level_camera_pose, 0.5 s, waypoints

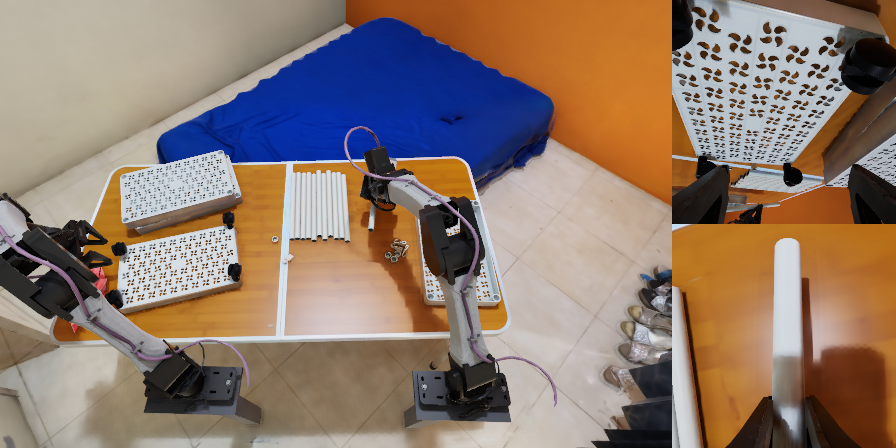R 109 886 674, -4 83 55, 97 16 -17, 15. L -582 797 428, 43 87 24, -47 -1 88, 61. Camera 947, -1 85 53, 100 1 0
R527721418496583555597516483015 L354699357543587524453499588061

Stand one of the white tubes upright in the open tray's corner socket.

R543711417490588547577537448000 L355699357544587524453499588061
